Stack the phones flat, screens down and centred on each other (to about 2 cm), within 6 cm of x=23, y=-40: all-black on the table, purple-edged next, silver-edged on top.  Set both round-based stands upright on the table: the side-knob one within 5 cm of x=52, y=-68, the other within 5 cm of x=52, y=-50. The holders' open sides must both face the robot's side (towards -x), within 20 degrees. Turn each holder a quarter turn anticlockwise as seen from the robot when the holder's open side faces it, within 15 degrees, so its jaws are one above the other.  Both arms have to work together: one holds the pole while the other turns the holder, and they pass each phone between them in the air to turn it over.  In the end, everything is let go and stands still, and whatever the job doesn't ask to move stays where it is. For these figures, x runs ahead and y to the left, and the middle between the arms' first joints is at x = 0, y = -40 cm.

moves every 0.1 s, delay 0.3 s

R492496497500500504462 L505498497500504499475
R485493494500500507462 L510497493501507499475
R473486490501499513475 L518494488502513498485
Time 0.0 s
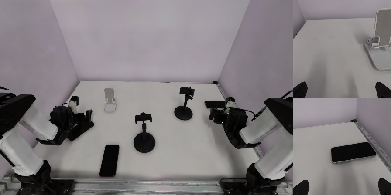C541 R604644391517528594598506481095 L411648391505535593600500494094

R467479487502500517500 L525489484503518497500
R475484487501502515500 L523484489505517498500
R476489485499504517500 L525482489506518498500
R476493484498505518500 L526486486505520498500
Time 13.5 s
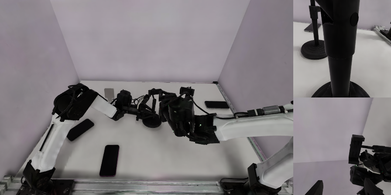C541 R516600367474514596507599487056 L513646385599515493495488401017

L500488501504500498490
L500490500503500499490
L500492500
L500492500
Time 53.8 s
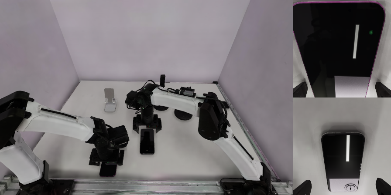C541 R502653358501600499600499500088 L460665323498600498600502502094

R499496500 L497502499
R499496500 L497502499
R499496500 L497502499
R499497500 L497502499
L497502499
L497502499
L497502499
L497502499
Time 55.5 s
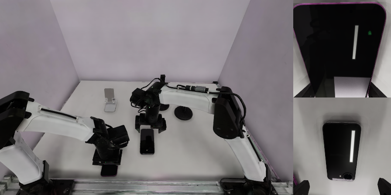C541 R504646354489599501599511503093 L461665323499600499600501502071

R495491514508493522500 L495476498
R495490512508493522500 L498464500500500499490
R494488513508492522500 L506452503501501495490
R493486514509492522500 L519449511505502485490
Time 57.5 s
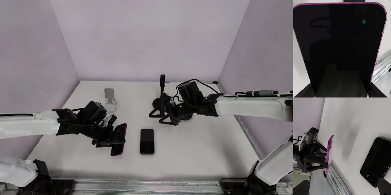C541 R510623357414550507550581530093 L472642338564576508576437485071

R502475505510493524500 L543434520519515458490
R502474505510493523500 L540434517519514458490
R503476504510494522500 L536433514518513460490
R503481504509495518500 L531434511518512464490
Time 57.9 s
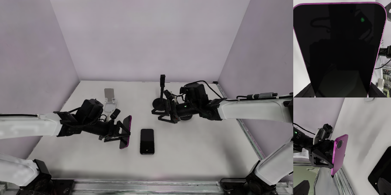C541 R511618358406533505532587537093 L479636343583555509556420476071

R503488503508495515500 L527434509517512467490
R503493504506496513500 L522437506517511470490
R504499504505497510500 L519442504516510474490
R504504505503498508500 L516445502515509476490
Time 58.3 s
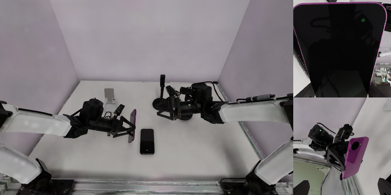C541 R511610358401514502513589544093 L487630349594533507533411469071

R504505505503498507500 L513449501514508479490
R504506505503499506500 L512450501514508479490
R505507505503499506500 L512452501514508480490
R505507505503499506500 L511453501514507481490
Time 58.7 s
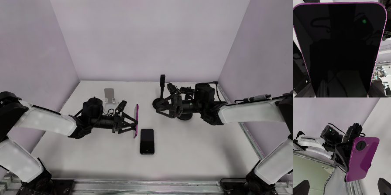C541 R512607358400507500506589546093 L489627350597522505523409466071

R505509505502499504500 L510455500514507483490
R505511505502500503500 L508454499514506485490
R504512505 L507456499514506486490
R504513505 L506458499513505487490
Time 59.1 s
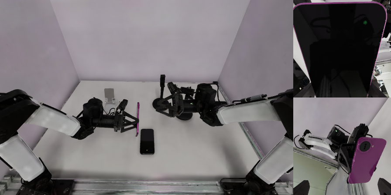C541 R512606358400502498501588548093 L491626351599516504516408465071

R504514506 L506459499513505488490
R504513505 L506461499513505488490
R502506503 L506463500512504489490
L505468500511503490490
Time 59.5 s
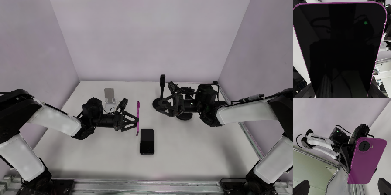C541 R512607358400501498500588548093 L491624351599513503513408463071

R500496500 L502478500508501493490
L501487499505500496490
L500494500
L500497500
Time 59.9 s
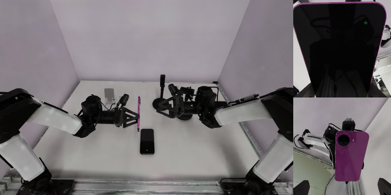C541 R513609359400500499499587549093 L493616351600505500504411455071

L500498500
hold
hold
R493502500
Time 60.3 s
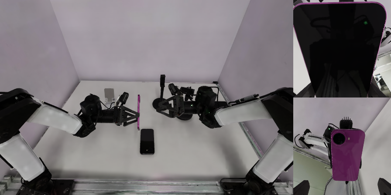C541 R513608359400500498499587549093 L493615351600503500503412453071

R486502501498500499500
R474503501
R465502503498500499500
R468499502 L500503500
R471499503 L500503501
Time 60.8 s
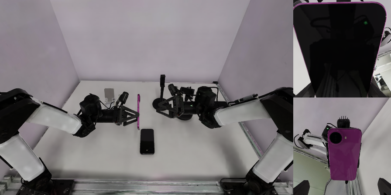C541 R512610359400501498500588548093 L492614351600502500502412453071

R475499504498502500500 L500503501
R477498504 L500503501
R477498502 L500502500
R480497502
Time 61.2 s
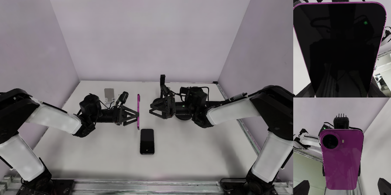C541 R503611359400501497499588548093 L492614351600502500502412453071

R481495502
R486496502
R487497501
R486497501
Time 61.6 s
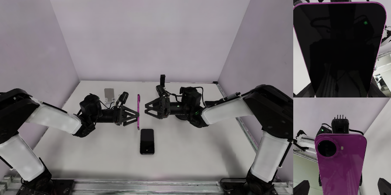C541 R498611359400501497499588548093 L492615351600503500503412453071

R485497501
R485497500
R487497501
R489497501
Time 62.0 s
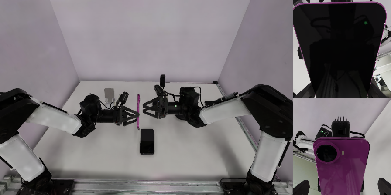C541 R496611360400500497499588548093 L492615351600503500503412453071

R489497501
R491497500
R491497499
R492497500
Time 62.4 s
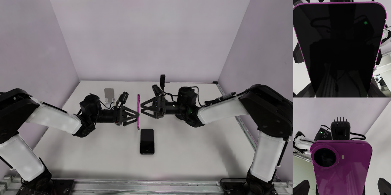C541 R495611360400501497499588548093 L492615351600503500503412453071

R492496500
R492496500
R493496499
R494497499
R497500500
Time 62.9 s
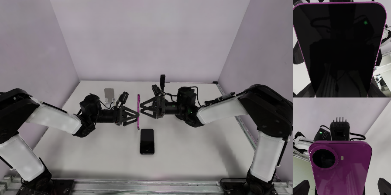C541 R494611360400501498500588547093 L492615351600503500503412453071

hold
hold
hold
hold
